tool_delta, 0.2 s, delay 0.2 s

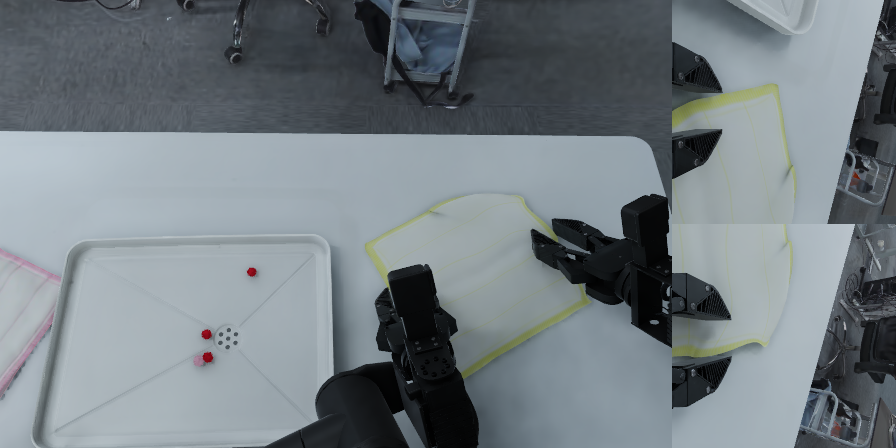R 323 758 388, -37 59 72, 89 0 46, 35. L 95 761 288, -6 66 75, 97 -14 21, 36. Camera 784, 0 88 47, 100 0 0

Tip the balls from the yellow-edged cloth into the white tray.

R513501489500500500509 L514501489500500500509
